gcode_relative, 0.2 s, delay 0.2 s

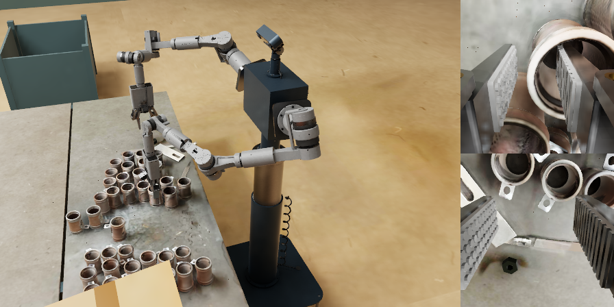R 499 -292 231, 0 -1 -100, 100 5 0, 48. L 532 17 79, 0 0 -100, 10 -99 0, 25. Base. Camera 709 1475 1260, -27 -78 -56, -94 33 0

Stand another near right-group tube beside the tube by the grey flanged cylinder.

T1 G91 G1 X0.0 Y0.0 Z0.0 A0.0 B0.0 C0.0 S49.8
T2 G91 G1 X0.5 Y0.0 Z-0.1 A0.1 B-0.2 C-0.1 S0.0
